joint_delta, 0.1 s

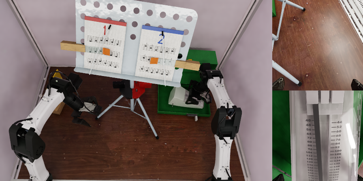R joints 3 138 128 -74 -21 109, 491 -320 78, 9 35 -93, -97 26 0, 93. L joints -19 108 104 -87 40 91, 294 186 206, -23 -60 -76, -94 34 1, 94. Camera -123 -12 1113, 53 0 -85, 1 -100 1

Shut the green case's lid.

R485497567416518482501 L500500500500500500501
